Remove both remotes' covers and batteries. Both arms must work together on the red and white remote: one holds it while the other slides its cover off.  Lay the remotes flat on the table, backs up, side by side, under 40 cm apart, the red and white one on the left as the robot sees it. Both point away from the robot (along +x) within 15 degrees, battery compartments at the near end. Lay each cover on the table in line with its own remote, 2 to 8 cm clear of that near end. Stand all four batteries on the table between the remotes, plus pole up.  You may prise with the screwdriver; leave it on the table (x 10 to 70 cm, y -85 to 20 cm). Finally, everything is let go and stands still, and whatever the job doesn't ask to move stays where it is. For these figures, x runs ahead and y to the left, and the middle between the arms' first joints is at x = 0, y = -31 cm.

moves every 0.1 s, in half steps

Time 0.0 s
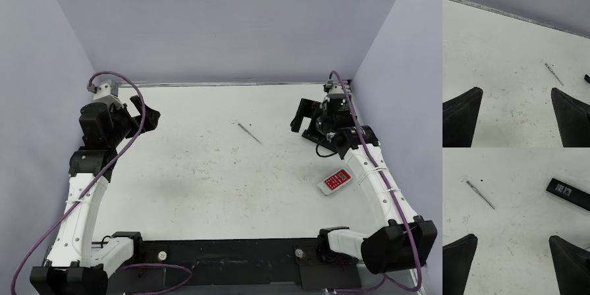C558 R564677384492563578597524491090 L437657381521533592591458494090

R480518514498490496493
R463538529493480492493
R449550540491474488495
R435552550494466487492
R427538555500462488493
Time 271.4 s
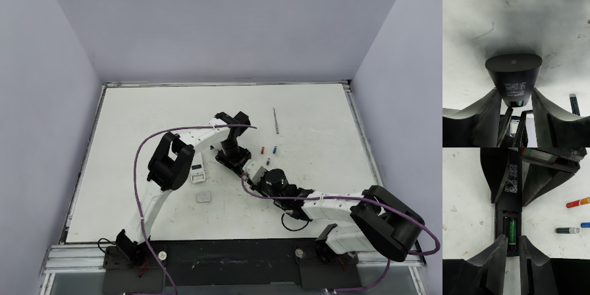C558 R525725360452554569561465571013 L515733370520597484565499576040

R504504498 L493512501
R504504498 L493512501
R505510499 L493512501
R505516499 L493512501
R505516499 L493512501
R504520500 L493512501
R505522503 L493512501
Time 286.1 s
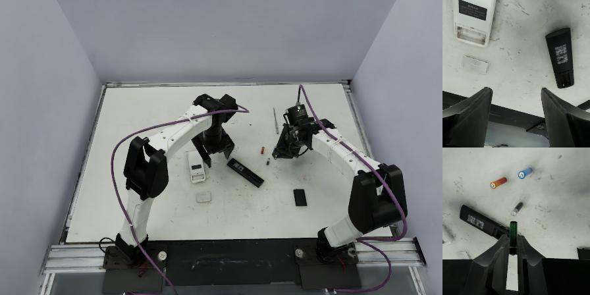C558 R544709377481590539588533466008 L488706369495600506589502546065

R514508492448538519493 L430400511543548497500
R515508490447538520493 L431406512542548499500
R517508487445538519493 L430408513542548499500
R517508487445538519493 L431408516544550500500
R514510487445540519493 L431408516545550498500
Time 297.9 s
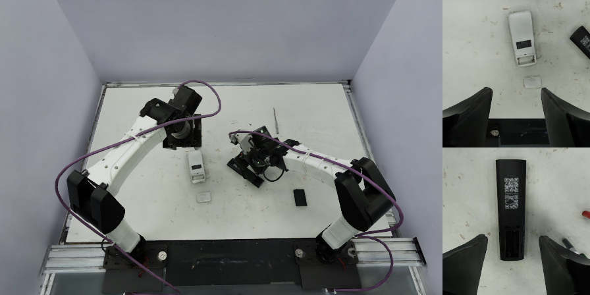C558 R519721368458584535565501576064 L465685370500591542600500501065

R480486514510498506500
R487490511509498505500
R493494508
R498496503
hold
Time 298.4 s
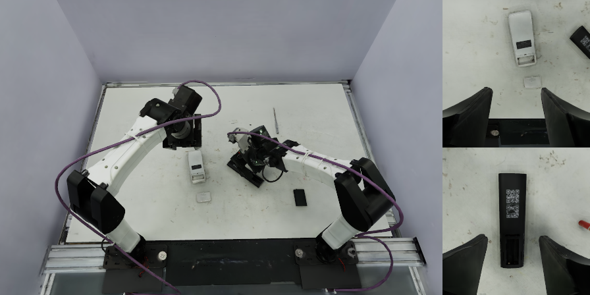C558 R517720369456581538564500576064 L465685370500591542600500501065

hold
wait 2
R497516501
R494528503498502499500
R493534505
R492538507
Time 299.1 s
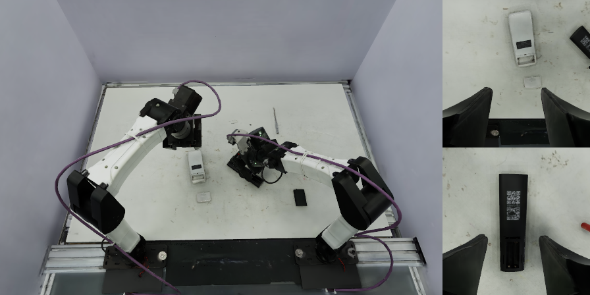C558 R516722370456581538564499577064 L465685370500591542600500501065

R494540506
R495536504
R495528504
R495526504
R495526504
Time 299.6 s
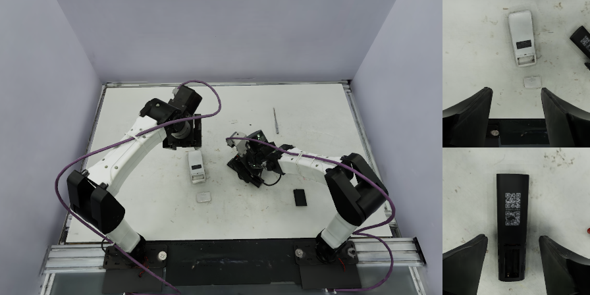C558 R516726370456581538564499577064 L465685370500591542600500501065

R496530502
R497532501
R497524501
R497518501
R497512501
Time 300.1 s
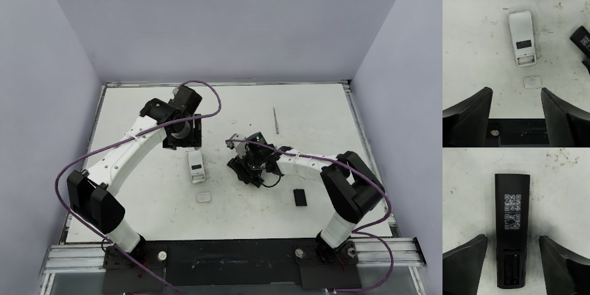C558 R515729370456581538564499577064 L465685370500591542600500501065

R497512501
R500512500
R501512498
R501512498
R500506500
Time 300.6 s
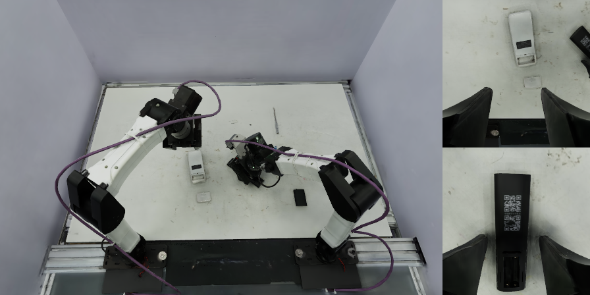C558 R515731370456582537564499577064 L465685370500591542600500501065

hold
hold
hold
hold
R499498502500500500461
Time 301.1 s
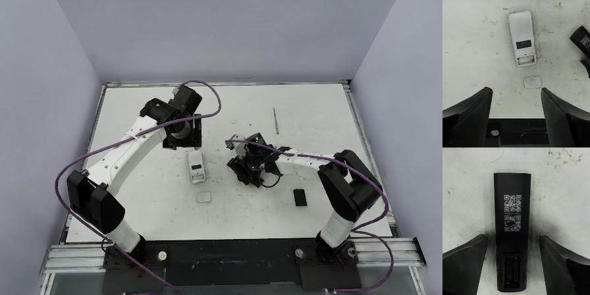C558 R515731370456582537564500576058 L465685370500591542600500501065

R499498502500500500461
R499498502500500500472
R499498502500500500486
R499498502500500500486
R499498502500500500486
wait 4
R499466502
R500436500
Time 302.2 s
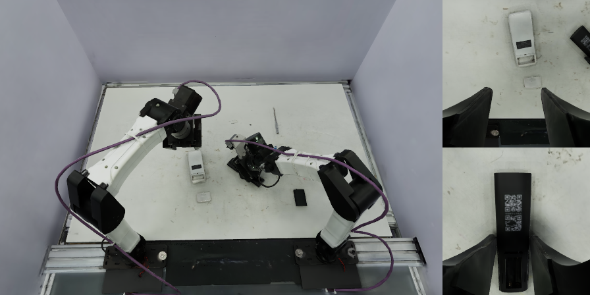C558 R516730370457583537565500576040 L465685370500591542600500501065

R502404501
R502378501
R533374507505516503490
R565382512506530501490
R596418513501544498490
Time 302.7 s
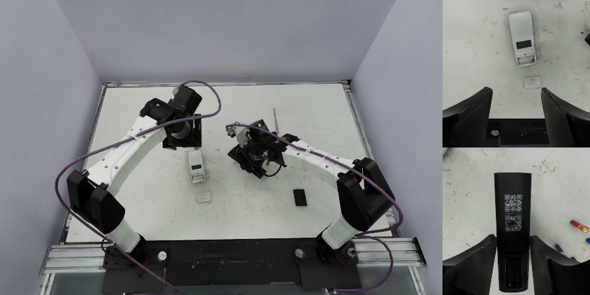C558 R518713372458581540569500573040 L465685370500591542600500501065

R612446518500552496490
R590466516500542496490
R583476515502540497490
R587480517504542498490
R575480513504536500490
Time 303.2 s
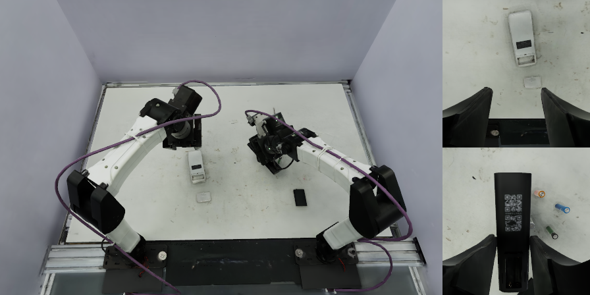C558 R533709376472583548585498552040 L465685370500591542600500501065

R586482514505542499490
R593488511504544498490
R579496503502538497490
R586500503502540497490
R594502505502544497490
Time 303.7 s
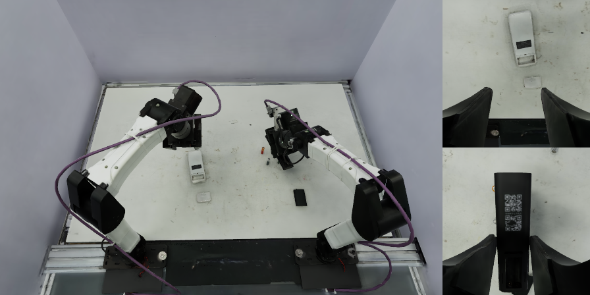C558 R547708381485582555595497531040 L465685370500591542600500501065

R581500503504538498490
R579512506504538498490
R573522505505534496490
R568528506506532497490
R557524509508528498490
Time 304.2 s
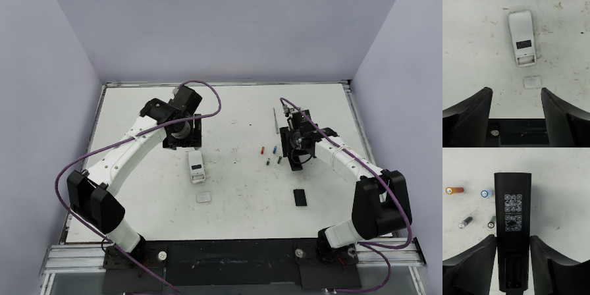C558 R559713382498583555599495511040 L465685370500591542600500501065

R542524510508522498490
R526526510507514499490
R521530507505510499490
R518534505503508499490
R517530503503506499490
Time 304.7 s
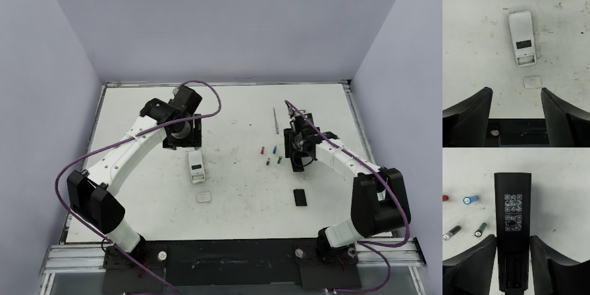C558 R562717383501582557600495505040 L465685370500591542600500501065

R517526503504506498490
R517524503504506498490
R517524503504506498490
R518524501504506498490
R518518501503506499490
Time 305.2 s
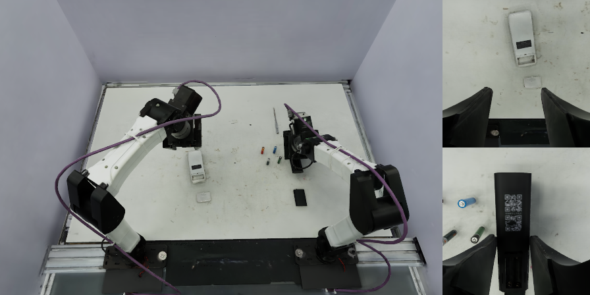C558 R562720383502582557600495504040 L465685370500591542600500501065

R516512500503506499490
R516508500503506499490
R514508499503506499490
R515508497
R514508496
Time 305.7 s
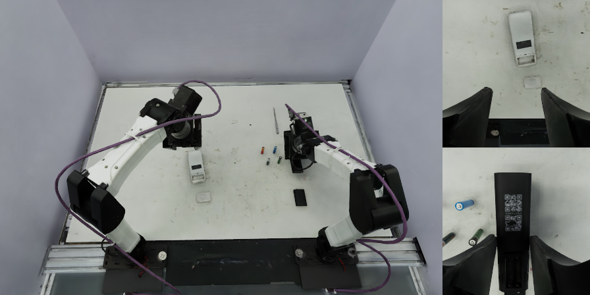C558 R563721384502582558600495503040 L465685370500591542600500501065

R514506496
R509502500
R503496502
R502496501
hold
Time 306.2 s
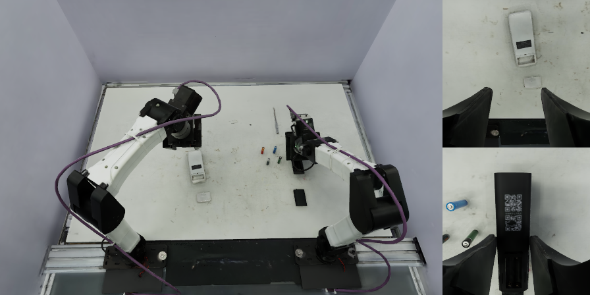C558 R564722383504582558600494501040 L465685370500591542600500501065

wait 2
R500496500
R500496500
R498508499
R498520499
R498518499
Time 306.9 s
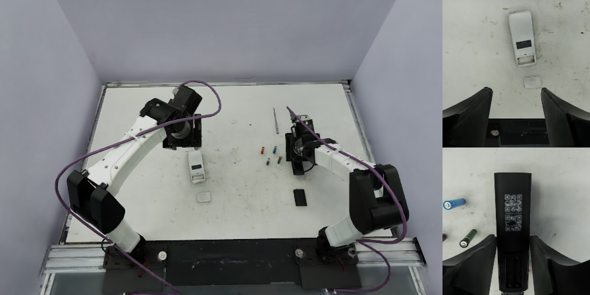C558 R564724383504582558600494501040 L465685370500591542600500501065

R499520502
R499522506
R500526504
R499524502
R499528502
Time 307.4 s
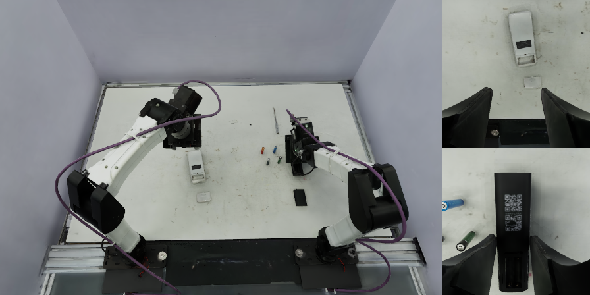C558 R564725383504581559600495501040 L465685370500591542600500501065

R499528502
R499532502
R500532500
R500526500
R499520502
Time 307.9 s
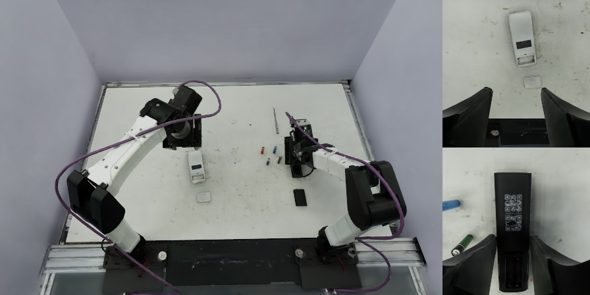C558 R564728383504581559600495501040 L465685370500591542600500501065

R499516502
R500514500
R501516498
R501516498
R501514498
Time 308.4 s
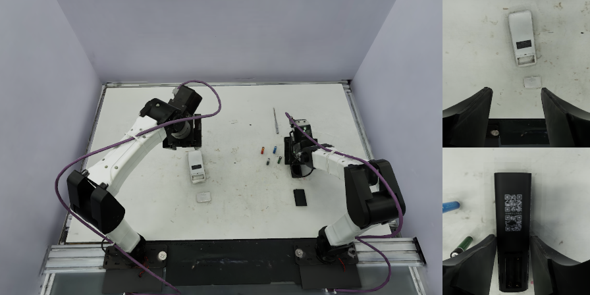C558 R564730383504581559600495501040 L465685370500591542600500501065

R501508498
hold
hold
hold
R499498502501500498514
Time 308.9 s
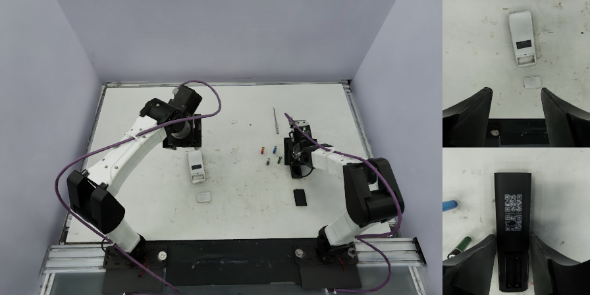C558 R564730383504581558600494501040 L465685370500591542600500501065

R500498500501500498513
R500498500501500498512
hold
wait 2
R498474499
R498448499
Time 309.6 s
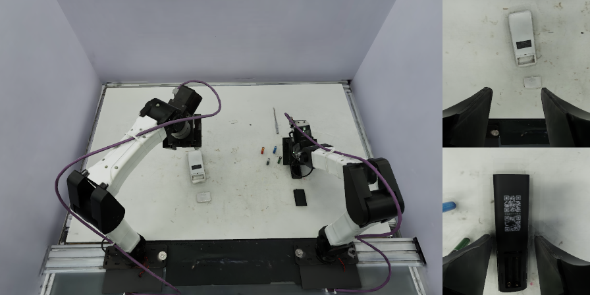C558 R565730383505582558600493500052 L465685370500591542600500501065

R499422497
R498394503
R500374500509496505500
R505370487507494504500
R515370462508490507500
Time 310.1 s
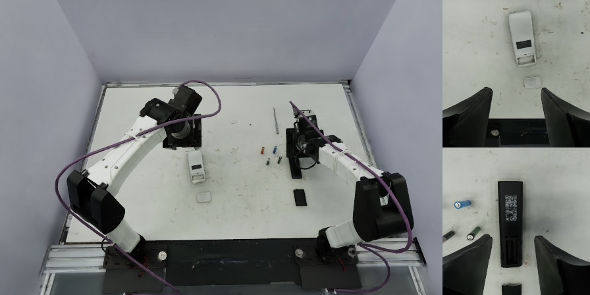C558 R565713383504579561600495500052 L465685370500591542600500501065

R520366449508484507500
R524362438511480509500
R520360436511476509500
R507402451505476507500
R495446468500480504500
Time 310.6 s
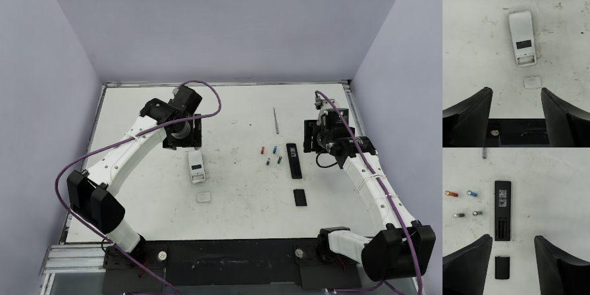C558 R572689375499572570600499503052 L465685370500591542600500501065

R487486479494482503500
R486500485492486502500
R489494491495488501500
R490492494497490501500
R492490498499492502500
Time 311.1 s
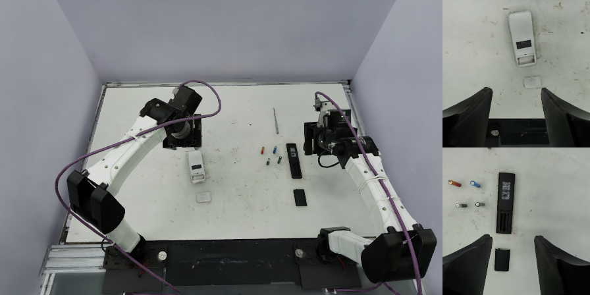C558 R571690373495575566600500508052 L465685370500591542600500501065

R495488501
R498490503
R498494503
R501500503
hold
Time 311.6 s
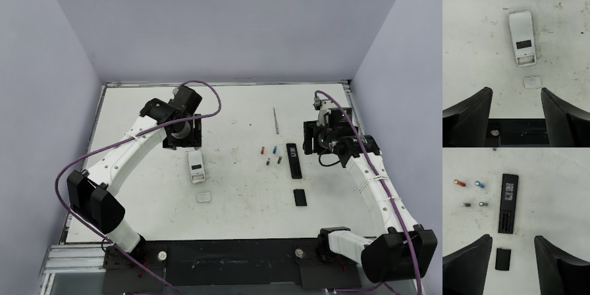C558 R570688373493574567599500511052 L465685370500591542600500501065

hold
hold
hold
hold
hold
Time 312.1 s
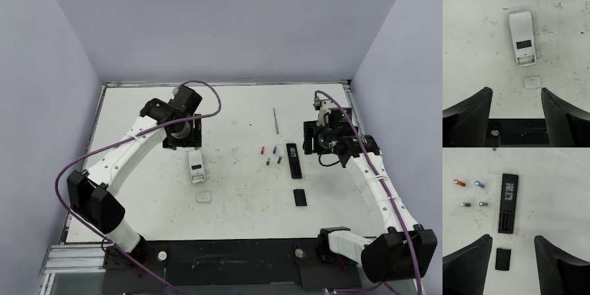C558 R570688373493574567599500511052 L465685370500591542600500501065

hold
hold
hold
hold
hold
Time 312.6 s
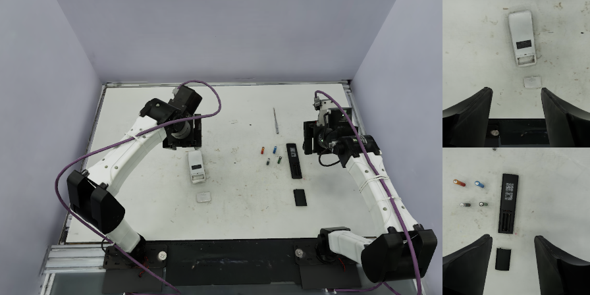C558 R570688373493574567599500511052 L465685370500591542600500501065

done
